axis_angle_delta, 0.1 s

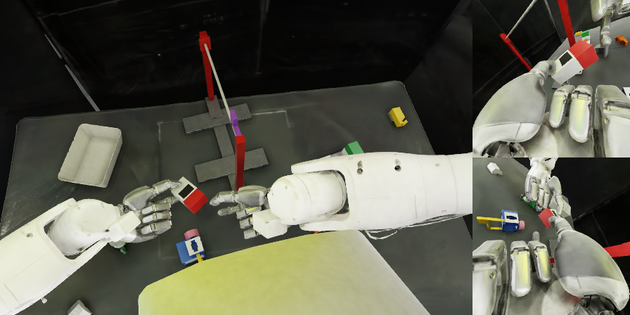R 348 38 167, 10 96 -26, 22 24 95, 38, tips -52 -72 200, -48 -118 199, -27 -77 97, -7 -79 92, 11 -86 81. L 415 117 137, 30 -95 9, -27 -17 -95, 26, tips -47 76 195, -48 112 195, -27 78 98, -5 80 94, 13 86 84. Camera 171 32 800, 41 -7 -91, -17 -99 0

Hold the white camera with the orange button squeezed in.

right position: -0.3 -1.1 0.8; rotation: -0.66 -0.74 0.12 3.5; gripper: 4.4; thumb: -0.1 0.2 0.0; index: -0.1 -0.2 0.0
left position: 0.1 0.2 0.2; rotation: -0.48 -0.79 -0.39 3.8; gripper: 0.0
